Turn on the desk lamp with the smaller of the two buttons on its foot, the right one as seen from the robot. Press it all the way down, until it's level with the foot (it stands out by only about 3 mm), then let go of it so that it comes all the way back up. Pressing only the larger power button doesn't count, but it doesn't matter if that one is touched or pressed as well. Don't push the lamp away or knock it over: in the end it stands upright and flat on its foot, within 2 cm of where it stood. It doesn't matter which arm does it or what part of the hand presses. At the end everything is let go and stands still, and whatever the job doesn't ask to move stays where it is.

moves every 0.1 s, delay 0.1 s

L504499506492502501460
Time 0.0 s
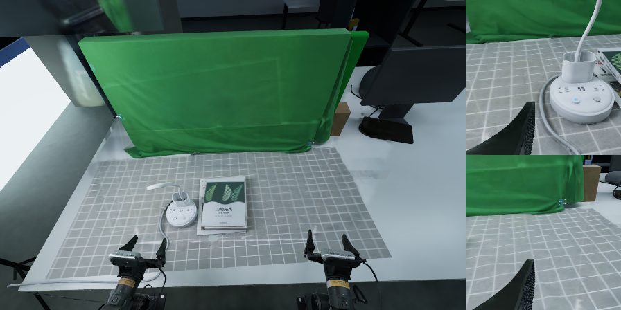C549 R578673306516515598599498484100 L427680307510525596599502489100

L507497511484503502460
L511496519479504503460
L512496524478505503460
L514502528478506504460
L516507531477506503464
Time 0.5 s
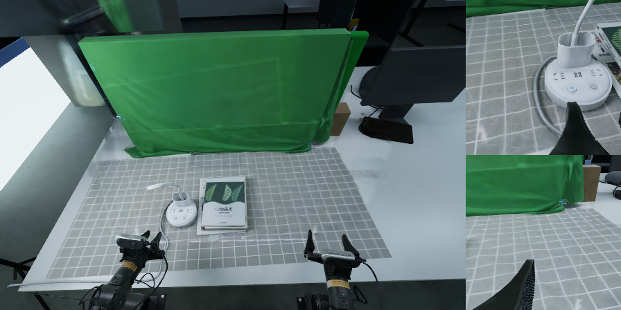C549 R578673306516515598599498484100 L430681312513549587599503484028

L518514534477506503480
L519519535477506503500
L520528536477505504500
L521533536477505504500
L519536532480505504500
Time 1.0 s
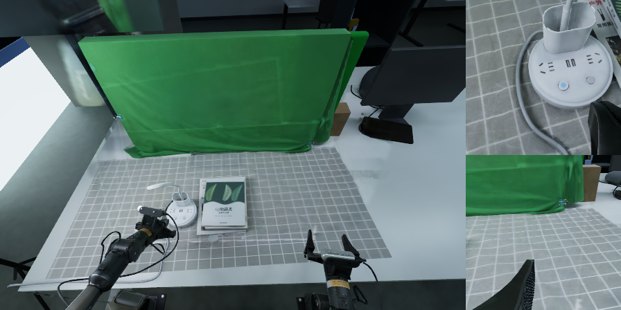C549 R578673306516515598599498484100 L437689326515576563597501476000

L517537528482505504500
L511524517489503502500
L507511508495502501500
L504502502
L503500501
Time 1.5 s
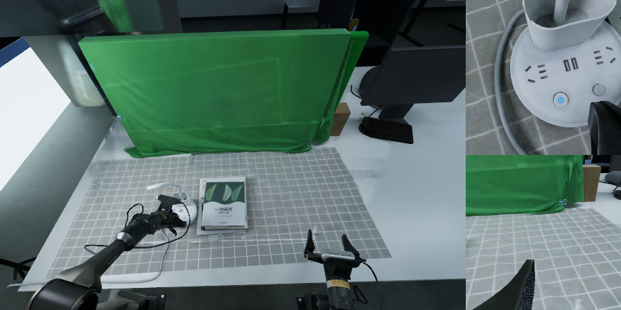C549 R578673306516515598599498484100 L441700334514587547596500472000

L503499501
L503499502
L502500501
hold
hold
hold
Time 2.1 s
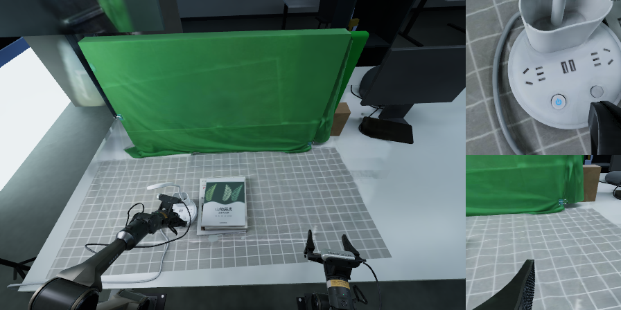C549 R578673306516515598599498484100 L442700334514587547596500471000

L505507505
L509512510
L508510511
L506508512
L505508511
L504507509
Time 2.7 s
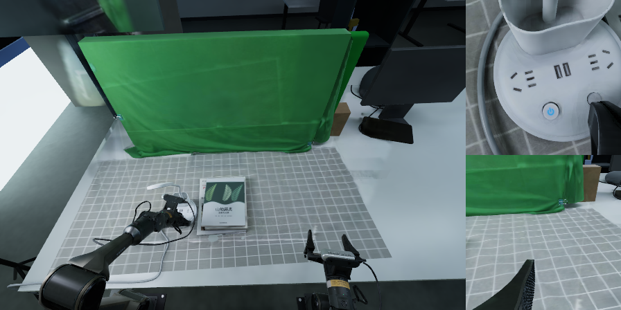C549 R578673306516515598599498484100 L445705336514589544596499471000

L502506507
L501506506
L500505504
L500506502
L499506501
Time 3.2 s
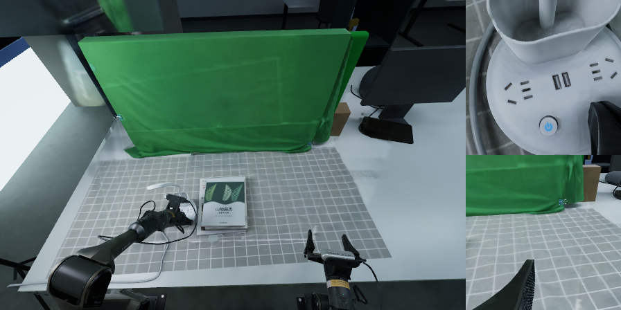C549 R578673306516515598599498484100 L446708338514588545596499471000

L498507500
L498508499
L498506499
L498504499
L499503499
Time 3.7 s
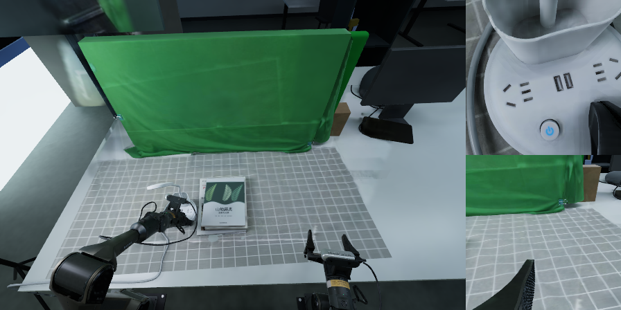C549 R578673306516515598599498484100 L446709338514588546596500471000

L499503498
L499503498
L498503498
L499502499
L499502499
L499502499
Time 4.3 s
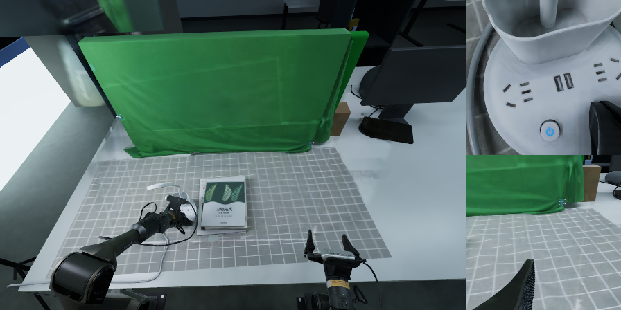C549 R578673306516515598599498484100 L446710339514587547596500471000

L499502499
L499501499
L499501498
L499501498
L499501499
L499501499
L499501499
L500501499
L499484497499500500540
L499467496499500500540
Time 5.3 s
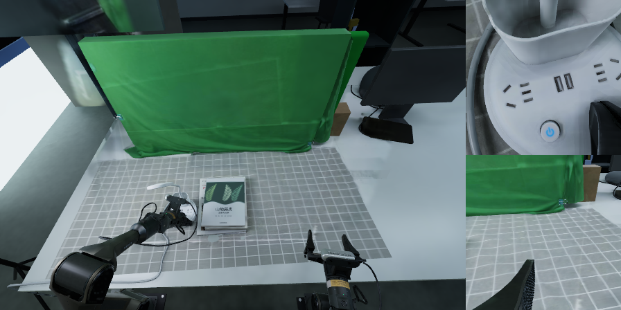C549 R578673306516515598599498484100 L445709339514587547596500471011

L495455483499500500540
L492447475502500499540
L493457478503500499540
L494472484503499499539
L495483489502499500522
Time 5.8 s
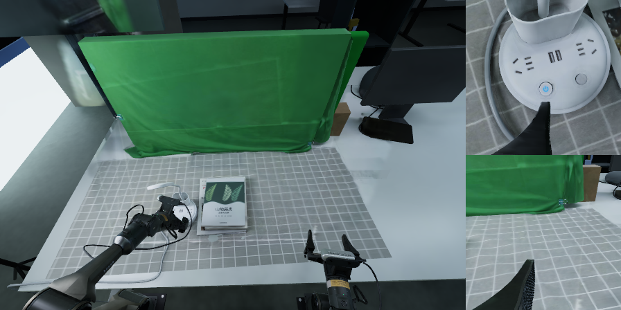C549 R578673306516515598599498484100 L443696329515589544595499470091

L496487493502499500508
L497488494
L498488495503499499500
L498488495503499499500
L498488496503499499500
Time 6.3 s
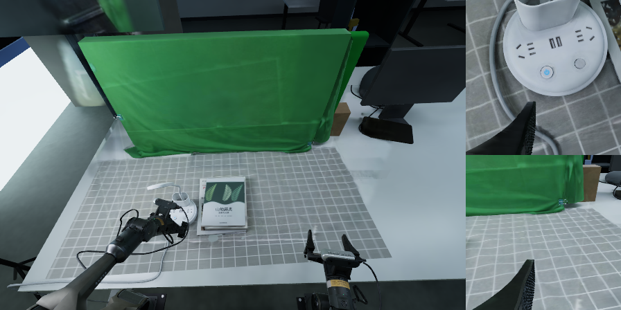C549 R578673306516515598599498484100 L442694325514589544596500470099

L499489498
L500490501
L500491502
L500491503
L500491503
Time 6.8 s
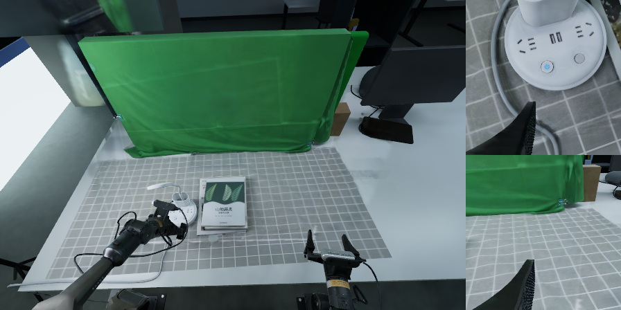C549 R578673306516515598599498484100 L441693324514589544596500471099

L500491503
L500492503
L501494503
L501495503
L501497502
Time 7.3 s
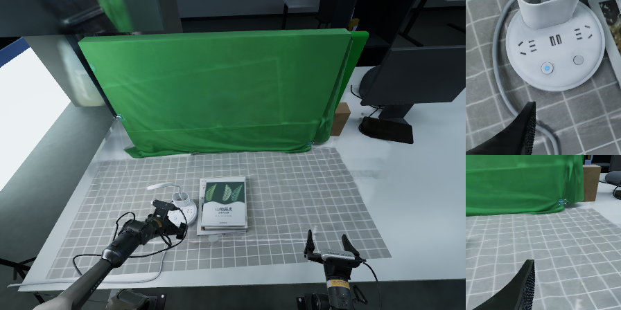C549 R578673306516515598599498484100 L441692324514588546596500471099

L500498501
hold
hold
hold
hold
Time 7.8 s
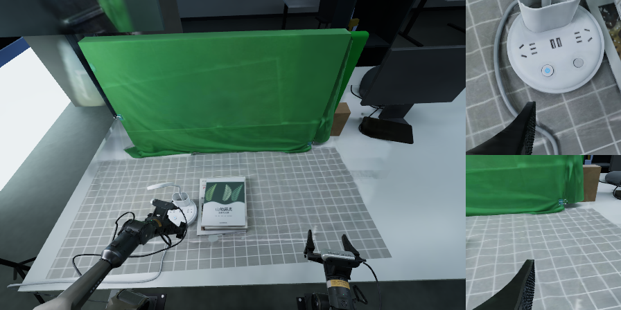C549 R578673306516515598599498484100 L441691324514588546596500471099

hold
hold
hold
hold
hold
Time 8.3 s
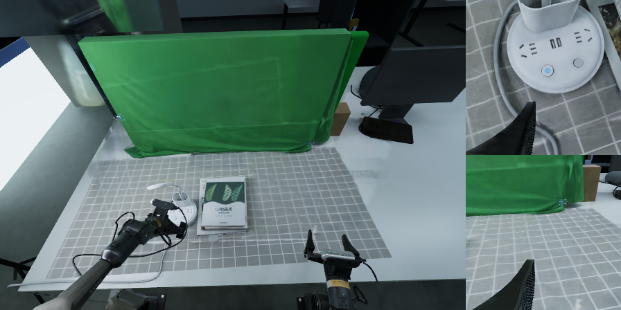C549 R578673306516515598599498484100 L441691324514588546596500471099

hold
hold
hold
hold
hold
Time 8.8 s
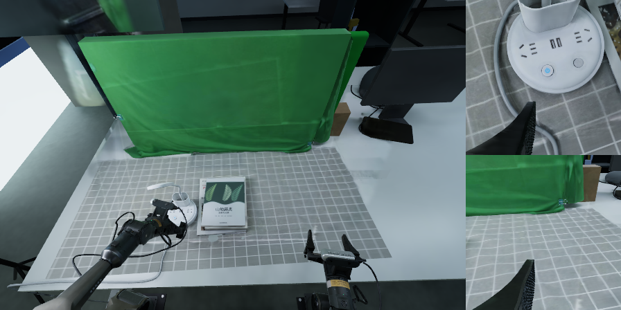C549 R578673306516515598599498484100 L441691324514588546596500471099

done
